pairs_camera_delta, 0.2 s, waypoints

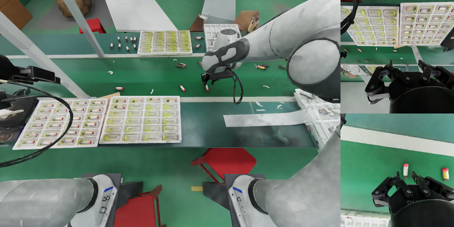R 264 -206 847, 2 45 89, -99 12 -4, 47. L -419 -108 418, 1 -1 100, -100 1 1, 88. Camera 708, -2 -45 -89

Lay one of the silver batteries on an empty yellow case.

R: position x=-6 y=+6 z=+14 rotation rx=-0.2 ry=+0.1 rz=-0.1 grip=-10
